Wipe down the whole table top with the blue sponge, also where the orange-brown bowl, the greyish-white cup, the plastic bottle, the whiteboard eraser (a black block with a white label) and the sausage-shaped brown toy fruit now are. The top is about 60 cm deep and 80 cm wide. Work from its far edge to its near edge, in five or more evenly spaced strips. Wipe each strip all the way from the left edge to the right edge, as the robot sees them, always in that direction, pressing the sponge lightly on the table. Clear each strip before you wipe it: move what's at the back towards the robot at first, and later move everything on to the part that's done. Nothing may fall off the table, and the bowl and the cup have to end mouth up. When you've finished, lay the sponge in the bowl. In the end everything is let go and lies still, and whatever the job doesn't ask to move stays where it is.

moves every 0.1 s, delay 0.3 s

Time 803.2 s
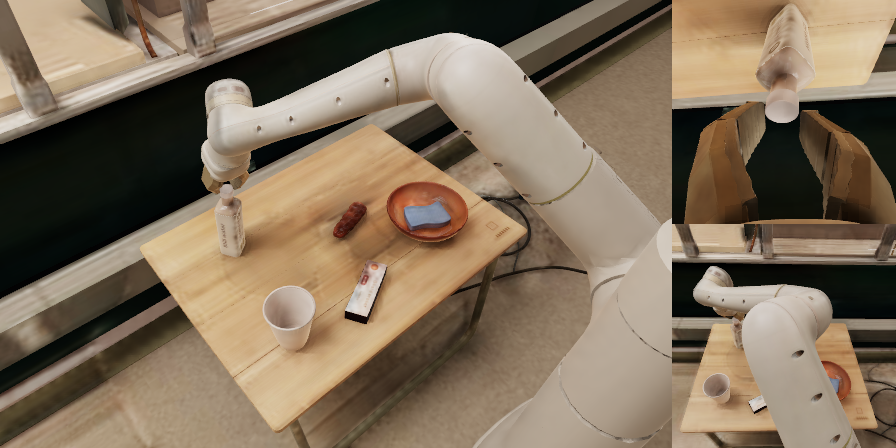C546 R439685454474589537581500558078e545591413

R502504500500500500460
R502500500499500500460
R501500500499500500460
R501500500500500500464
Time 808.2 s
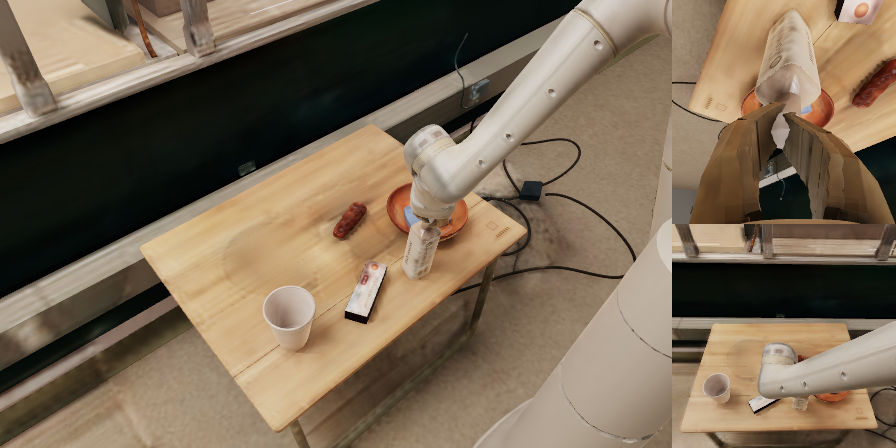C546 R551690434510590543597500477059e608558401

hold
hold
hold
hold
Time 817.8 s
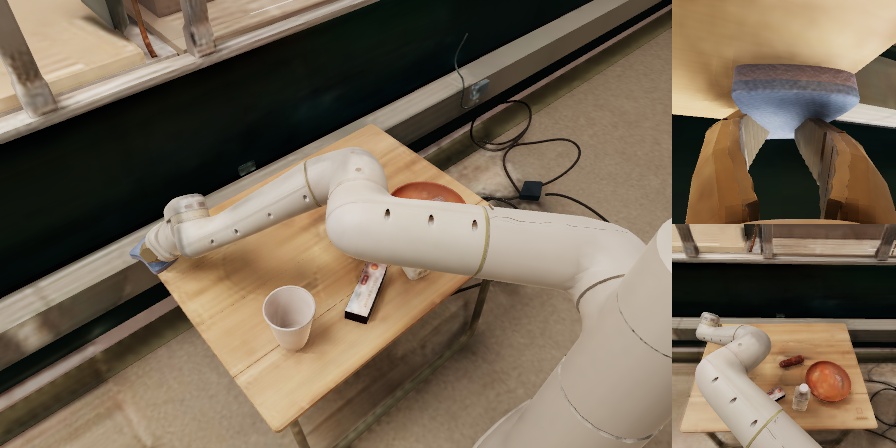C546 R387734450440572535550500586069e509641399

R502505500
R502505499
R503505499
R503505499
R502505499
R512503507
R521501514500502499490
R535500527500505499490
R542500536500506499490
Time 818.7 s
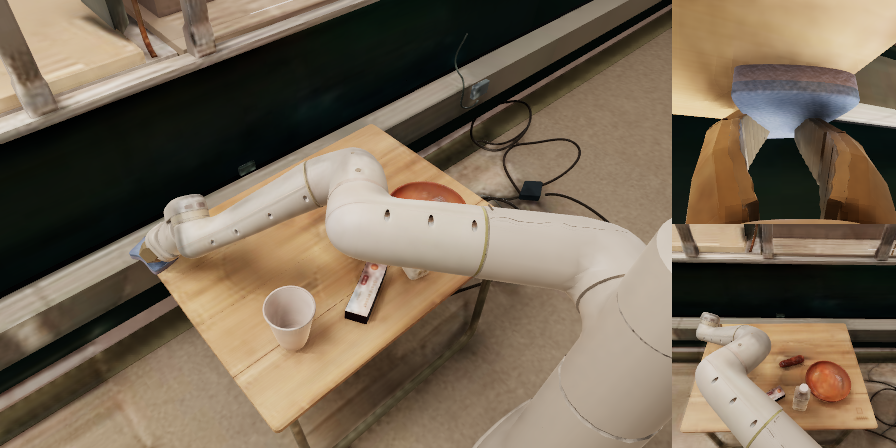C546 R387734450440572535550500587069e510639400

R547500542499507499490
R548501542499507499490
R548501542500506499490
R548501542500506499490
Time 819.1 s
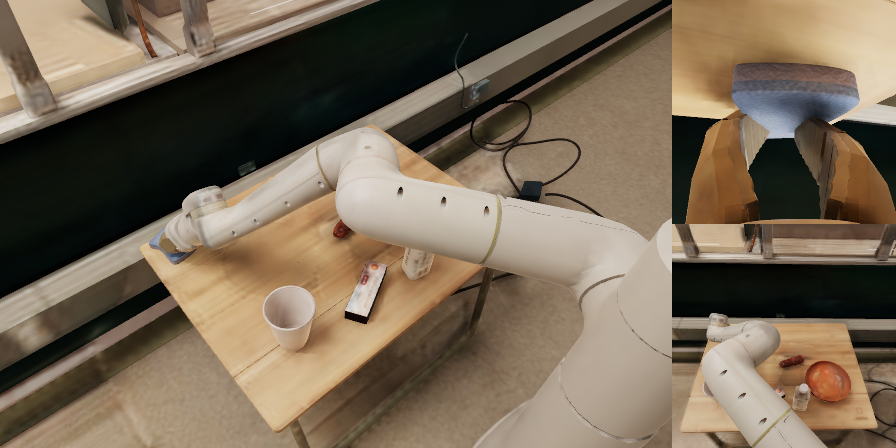C546 R401734461442572539556500583069e516632406

R549500542500507499490
R549500542500507500490
R548500541500507500490
R549501541500507499490
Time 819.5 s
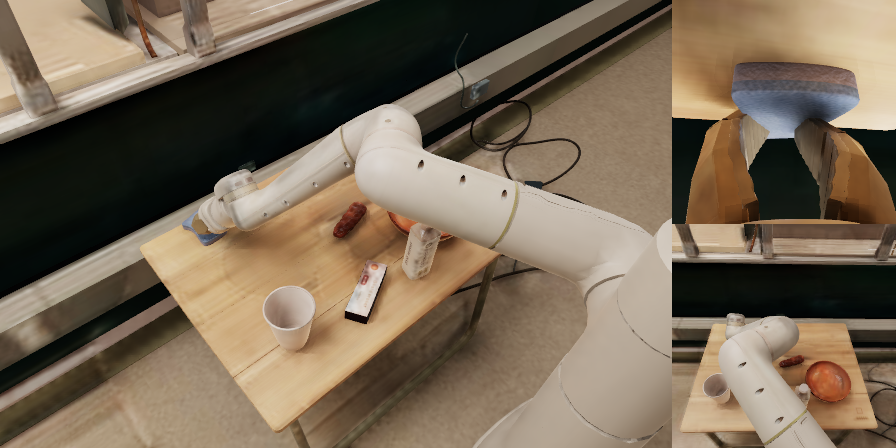C546 R416734474445572543561500579069e524626413

R548500541500507499490
R549500541500507500490
R549501541500507500490
R549501541500507499490
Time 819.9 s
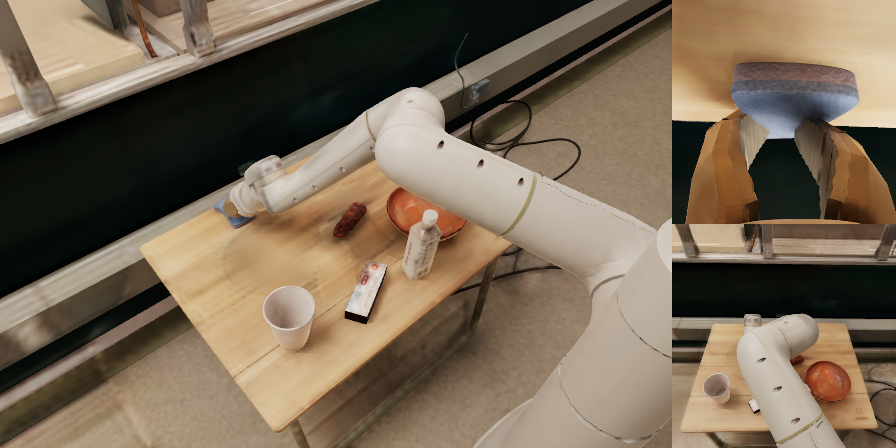C546 R434734489450572547568500573069e533622420

R549500541500506499490
R551500542500507500490
R552501543500507500490
R551502542500507499490
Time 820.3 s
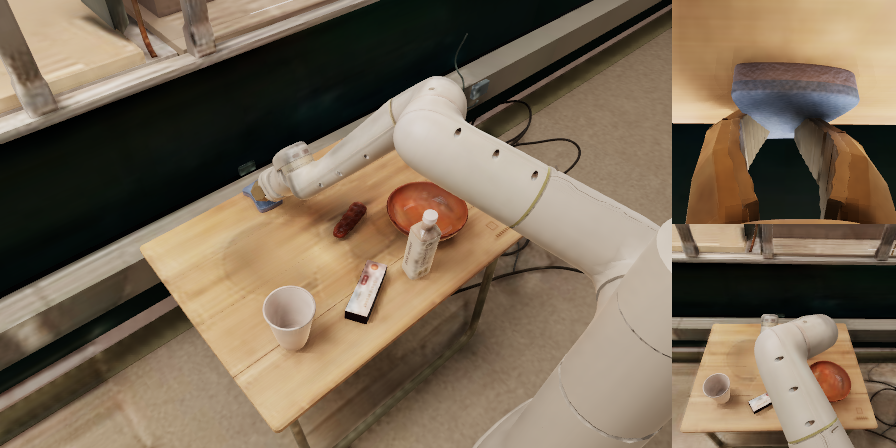C546 R451734504453572551574500568069e542620427

R550502541500507499490
R549502540500507499490
R550503541500507499490
R550502541500507500490
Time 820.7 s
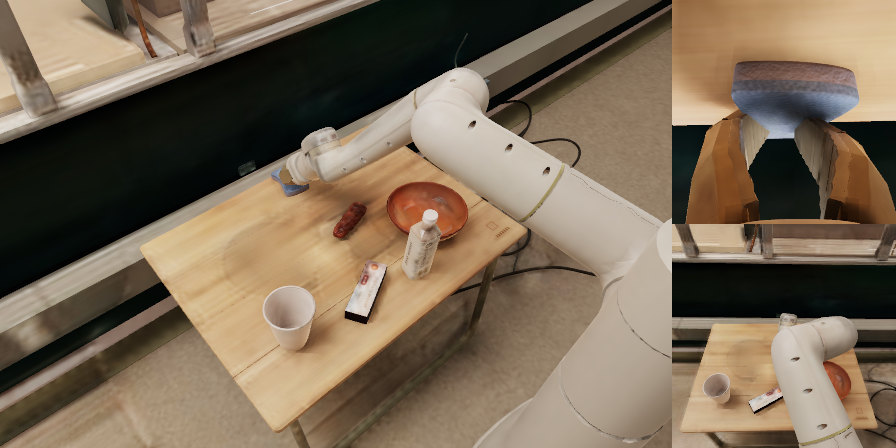C546 R471734522458572555580500560069e551620433

R551502541500507500490
R551502541500507499490
R550503540501507499490
R550502540501506500490
